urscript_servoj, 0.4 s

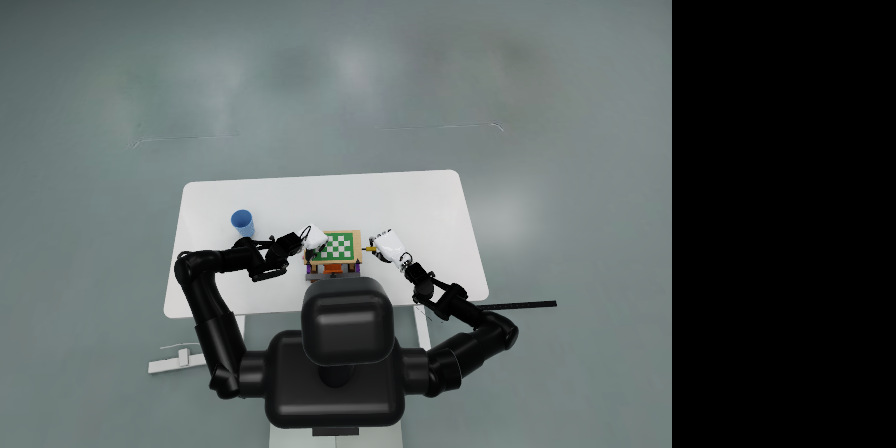R joints 36 -45 23 98 -118 -15 -16, 436 -134 123, 18 69 -70, 84 27 48, 15, tips -45 125 182, -48 164 202, -49 123 148, -68 130 138, -88 137 128. L joints -101 26 27 -94 67 -2 16, 410 53 151, -22 -22 -95, 78 -63 -4, 12, tips 36 116 189, 39 166 199, 43 125 148, 65 130 140, 85 134 133. Camera -90 -7 1309, 47 0 -88, -1 -100 0
servoj([0.6284, -0.7909, 0.4087, 1.7051, -2.0671, -0.2573, -0.2856]) # right
rq_move(215) # right
set_thumb([-0.045, 0.125, 0.182]) # right
set_index([-0.048, 0.164, 0.202]) # right
set_middle([-0.049, 0.123, 0.148]) # right
set_ring([-0.068, 0.130, 0.138]) # right
set_little([-0.088, 0.137, 0.128]) # right
servoj([-1.7581, 0.4479, 0.4697, -1.6491, 1.1727, -0.0318, 0.2767]) # left
rq_move(223) # left
set_thumb([0.036, 0.116, 0.189]) # left
set_index([0.039, 0.166, 0.199]) # left
set_middle([0.043, 0.125, 0.148]) # left
set_ring([0.065, 0.130, 0.140]) # left
set_little([0.085, 0.134, 0.133]) # left

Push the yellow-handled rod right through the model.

servoj([0.6410, -0.7506, 0.4014, 1.7188, -2.0860, -0.2281, -0.3319]) # right
rq_move(240) # right
set_thumb([-0.045, 0.125, 0.183]) # right
servoj([-1.7511, 0.4450, 0.4833, -1.6508, 1.1743, -0.0432, 0.2794]) # left
rq_move(226) # left
set_index([0.039, 0.167, 0.199]) # left
